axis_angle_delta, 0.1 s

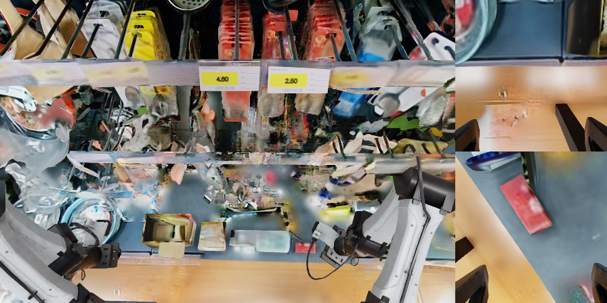R 218 -326 132, 14 22 -97, 85 -52 1, 76. L 170 395 235, 25 -1 -97, 1 -100 1, 76. Camera 48 -5 1131, 48 3 -88, 2 -100 -2

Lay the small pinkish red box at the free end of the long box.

right position: 0.7 -1.7 2.5; rotation: -0.07 -0.18 -0.98 14.3; gripper: 7.7
left position: 0.0 0.0 0.0; rotation: -0.17 0.47 -0.87 0.1; gripper: 7.6
